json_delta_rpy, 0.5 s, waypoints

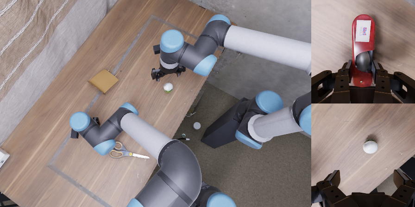R 445 -125 233, -1 -1 -100, -70 -71 1, 85. L 632 241 35, 0 0 -100, 49 -87 0, 30. Camera 288 256 1132, 15 -26 -95, -87 -50 0

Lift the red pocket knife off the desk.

{"right": {"position": {"x": 0.0, "y": -0.1, "z": -0.1}, "rotation": {"roll": 0.0, "pitch": 0.0, "yaw": -0.1}}, "left": {"position": {"x": 1.1, "y": -0.5, "z": 25.0}, "grip": 0.00}}
